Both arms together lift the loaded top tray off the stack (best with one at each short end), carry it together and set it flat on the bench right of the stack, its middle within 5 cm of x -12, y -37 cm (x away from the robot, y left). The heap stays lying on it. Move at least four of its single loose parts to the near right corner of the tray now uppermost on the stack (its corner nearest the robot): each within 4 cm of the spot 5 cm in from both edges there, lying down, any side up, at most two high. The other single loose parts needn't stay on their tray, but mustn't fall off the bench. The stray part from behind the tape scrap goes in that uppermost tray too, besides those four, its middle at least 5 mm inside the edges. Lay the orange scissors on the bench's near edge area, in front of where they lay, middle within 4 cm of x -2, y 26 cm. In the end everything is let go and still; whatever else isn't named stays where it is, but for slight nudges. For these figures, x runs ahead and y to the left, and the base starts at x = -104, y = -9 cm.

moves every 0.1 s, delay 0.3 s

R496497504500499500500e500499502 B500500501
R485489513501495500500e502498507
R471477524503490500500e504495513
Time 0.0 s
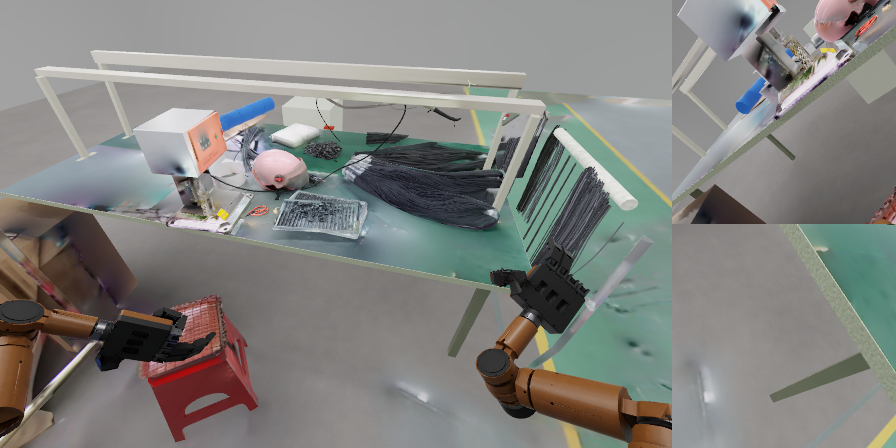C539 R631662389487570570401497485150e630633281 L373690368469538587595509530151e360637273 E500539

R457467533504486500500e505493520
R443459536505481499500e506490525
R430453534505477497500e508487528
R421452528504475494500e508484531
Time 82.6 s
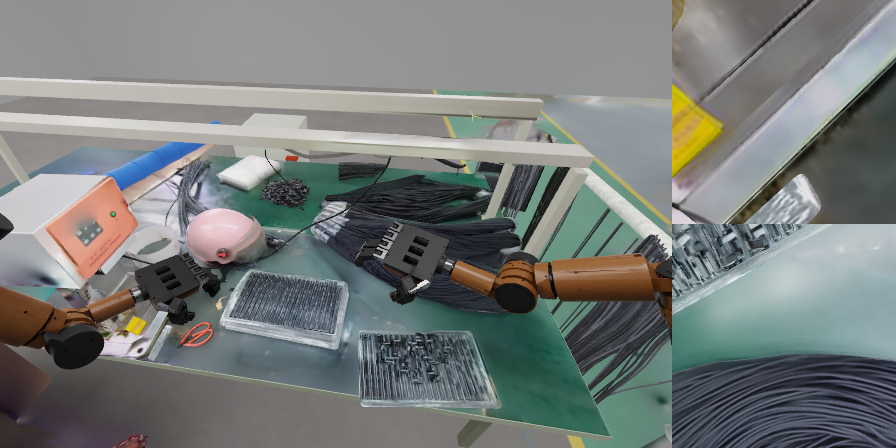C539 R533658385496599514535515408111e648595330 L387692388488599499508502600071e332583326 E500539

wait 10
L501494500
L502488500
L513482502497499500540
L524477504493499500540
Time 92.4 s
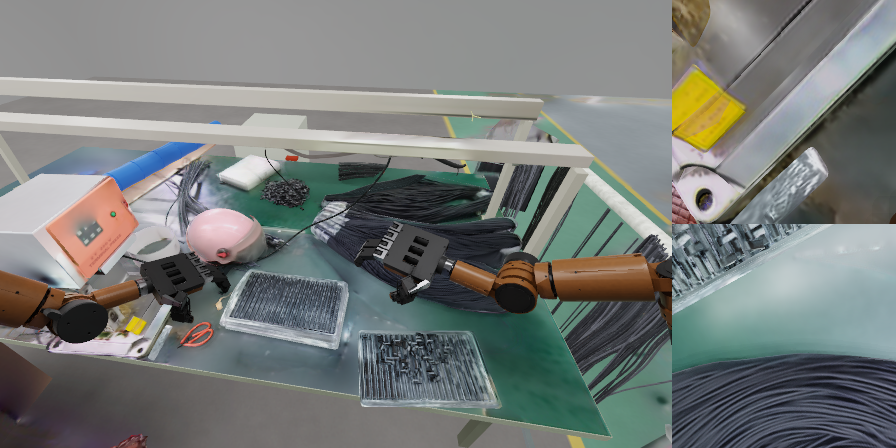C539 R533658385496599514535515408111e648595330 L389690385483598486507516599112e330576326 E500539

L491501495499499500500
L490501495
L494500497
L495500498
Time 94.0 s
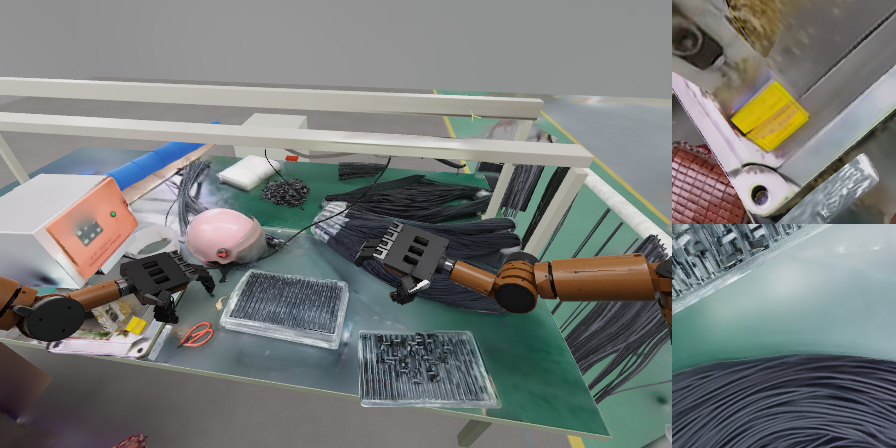C539 R533658385496599514535515408111e648595330 L381684380484597484501517599111e324569324 E500539

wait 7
L503498505503494500460
L505496510505487499460
L506497506503490498471
L507496506503490499470
L507495509505487499500
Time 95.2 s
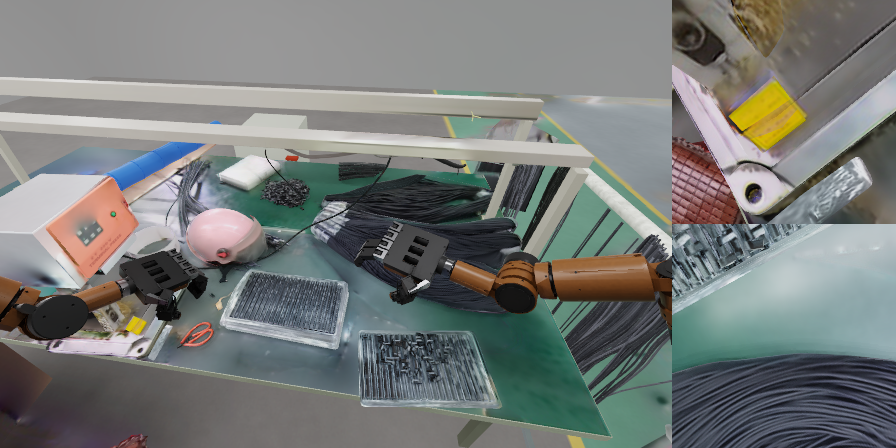C539 R533658385496599514535515408111e648595330 L382683382485598486494513599071e325570324 E500539

L507496506504490498500
L507497506503490499500
L507496509505487499500
L507497506504490498500
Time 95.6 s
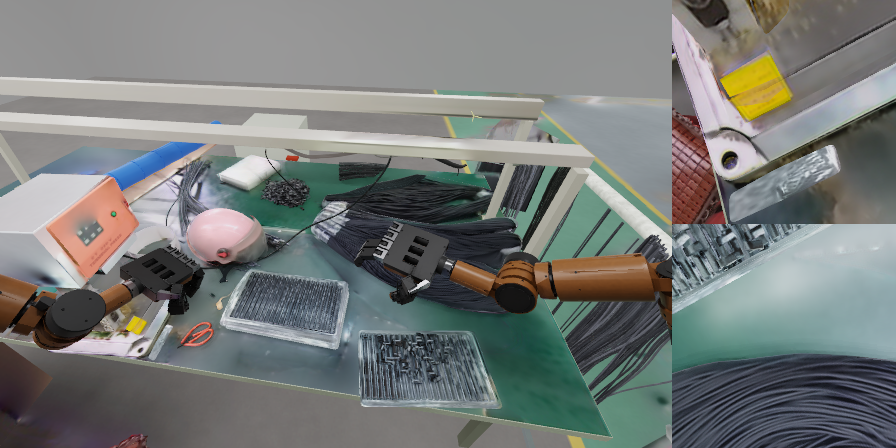C539 R533658385496599514535515408111e648595330 L384681386488599490477507597041e328574326 E500539

L507497505503491499500
L506495508504488499500
L507497507504490498500
L506498506503491499500e518511505
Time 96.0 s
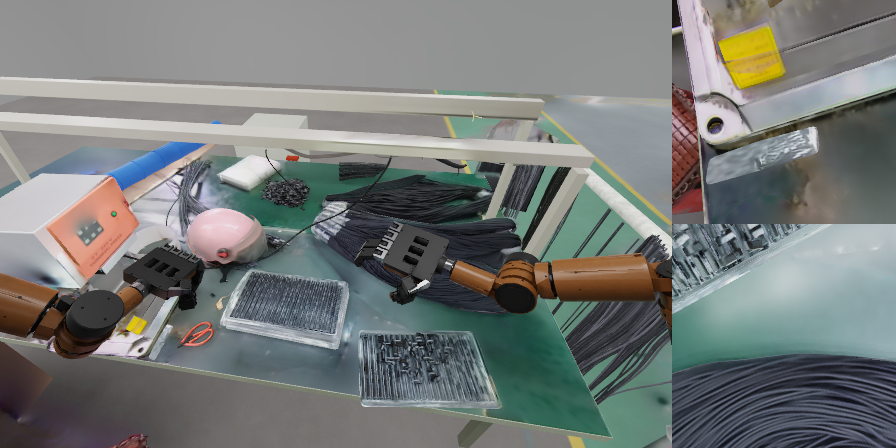C539 R533658385496599514535515408111e648595330 L386680389491599494463502593041e332579327 E500539

L505497506503491499500e519510505
L507496507504492499500
L505498505503493500500
L504498504502494499500
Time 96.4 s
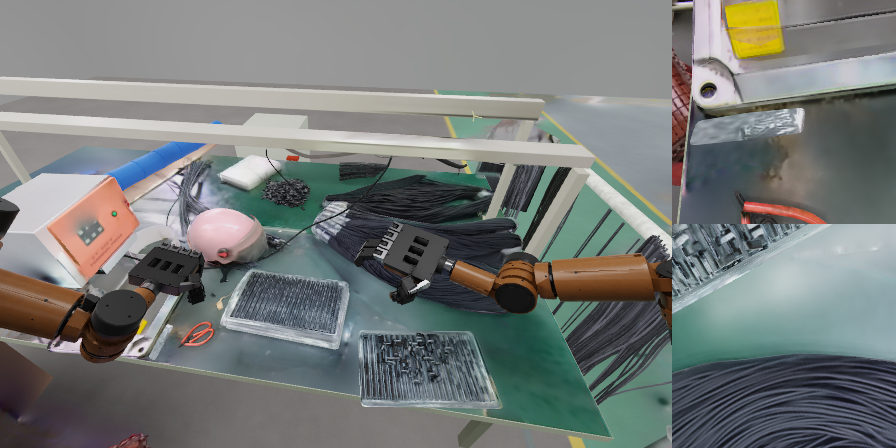C539 R533658385496599514535515408111e648595330 L388678393493600500446496584041e340586329 E500539

L504498504502494499500
L504498504502494500500
L504498504502495499500
L503498503502495499500
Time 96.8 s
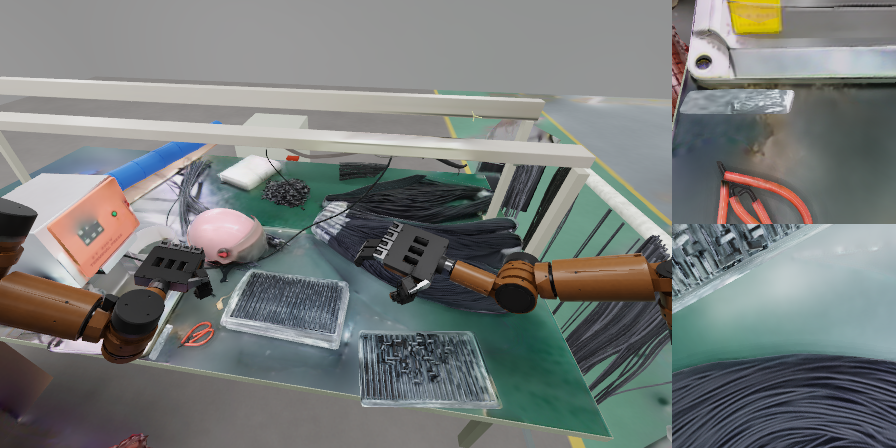C539 R533658385496599514535515408111e648595330 L390676395493600503437493577041e346590330 E500539

L502499503502495500500
L502500502501497500500
L502499502501498500500
L502498502501497499500
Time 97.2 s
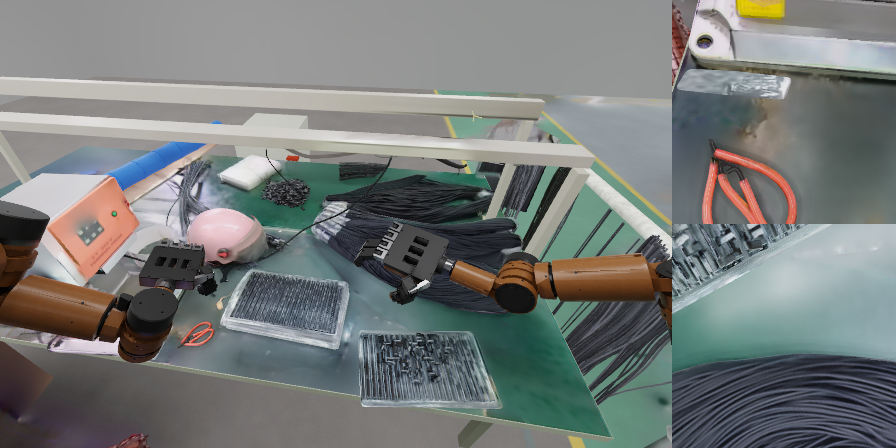C539 R533658385496599514535515408111e648595330 L391675397493600506431491571041e351593330 E500539

L502499502501497499500
L502499502501497500500
L501499502
L501500502501498500500
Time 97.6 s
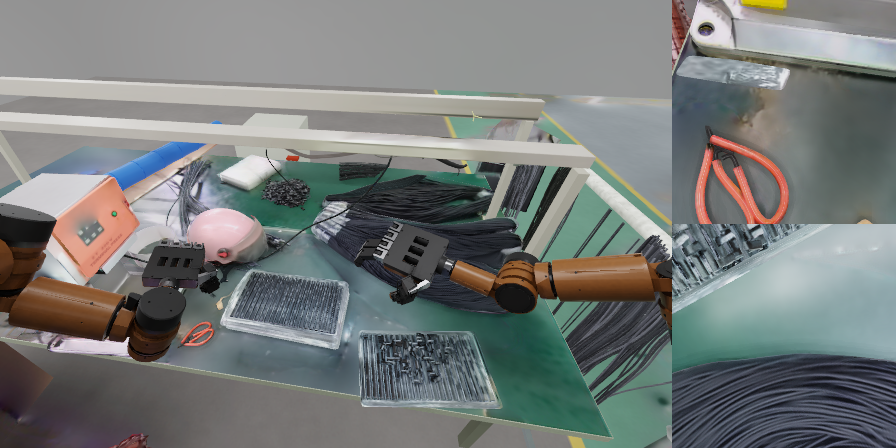C539 R533658385496599514535515408111e648595330 L391675398493600507427490568041e353595330 E500539

L501499502502497500500
L502499501
L502499501501498500500
L501499502501497500500
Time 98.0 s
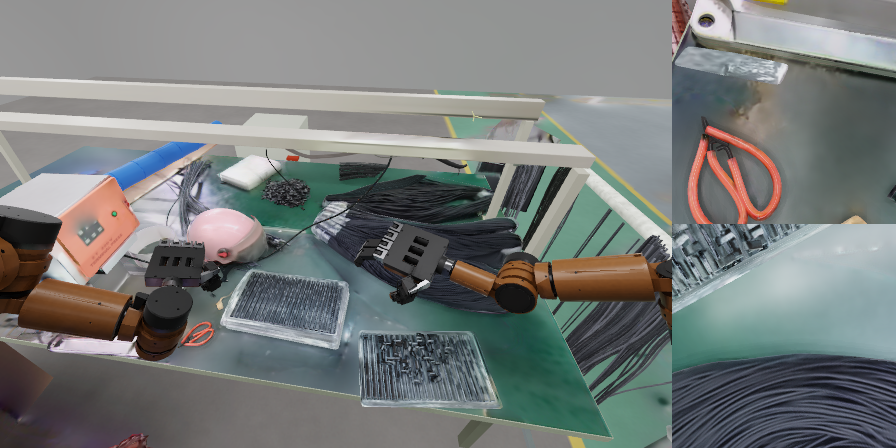C539 R533658385496599514535515408111e648595330 L392675399493599509425489565041e356596330 E500539

L502500502500497499500
L502499502501498499500
L501499502501498500500
L501500501
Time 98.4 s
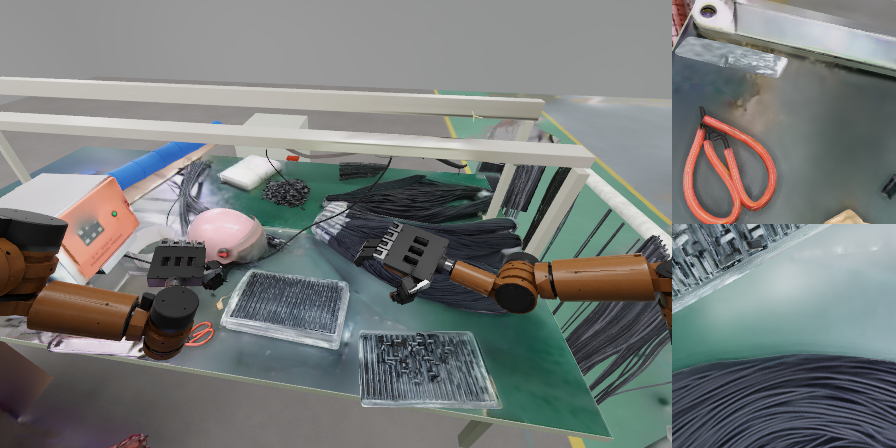C539 R533658385496599514535515408111e648595330 L392674400493599510422488562041e358597329 E500539

hold
hold
hold
hold
